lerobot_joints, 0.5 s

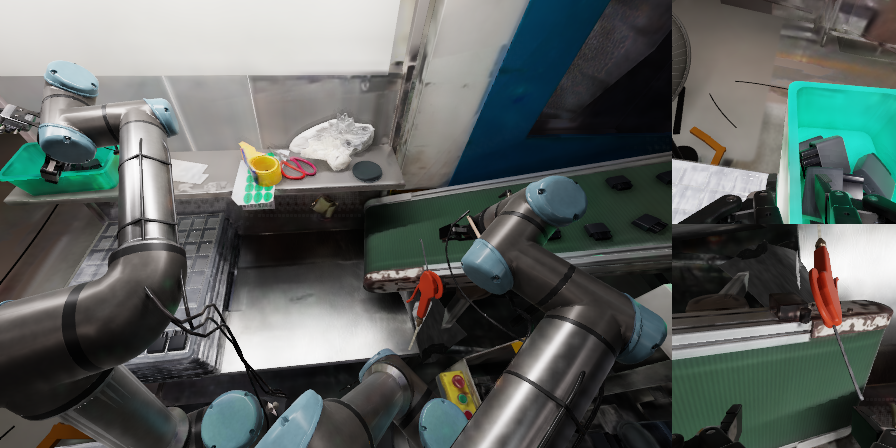R joints 45 -126 111 -96 -70 -41, 378 -294 421, 48 0 -88, 0 100 0, 88. L joints 113 -78 65 -94 -52 103, 461 755 503, -3 65 -76, 96 23 16, 35. Camera -76 27 949, 68 0 -74, 4 -100 3
{"right_j1.pos": 44.7, "right_j2.pos": -126.4, "right_j3.pos": 111.0, "right_j4.pos": -95.8, "right_j5.pos": -69.9, "right_j6.pos": -41.2, "right_grip.pos": 100, "left_j1.pos": 113.2, "left_j2.pos": -77.7, "left_j3.pos": 64.8, "left_j4.pos": -94.4, "left_j5.pos": -52.3, "left_j6.pos": 102.6, "left_grip.pos": 40}

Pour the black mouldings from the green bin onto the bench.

{"right_j1.pos": 44.7, "right_j2.pos": -126.4, "right_j3.pos": 111.0, "right_j4.pos": -95.8, "right_j5.pos": -69.9, "right_j6.pos": -41.2, "right_grip.pos": 100, "left_j1.pos": 113.6, "left_j2.pos": -77.4, "left_j3.pos": 65.4, "left_j4.pos": -95.4, "left_j5.pos": -52.3, "left_j6.pos": 103.0, "left_grip.pos": 0}
